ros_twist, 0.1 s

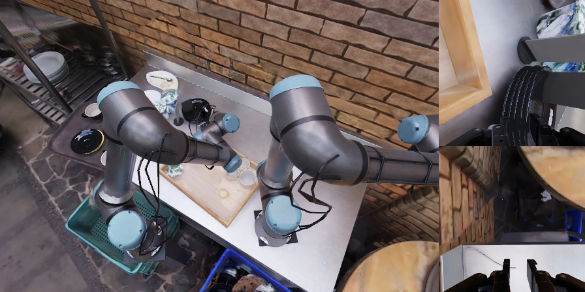R 124 -724 203, 0 0 -100, -79 61 0, 24. L 567 -8 46, 66 38 -65, 56 31 76, 33. Camera -188 -47 1000, 51 -3 -86, -9 -100 -2

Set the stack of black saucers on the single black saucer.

right_twist: {linear: {x: 0.000, y: 0.000, z: 0.000}, angular: {x: 0.00, y: 0.00, z: 0.00}}
right_gripper: {position: 0.024}
left_twist: {linear: {x: -0.002, y: -0.001, z: 0.063}, angular: {x: 0.17, y: -0.31, z: 0.00}}
left_gripper: {position: 0.000}
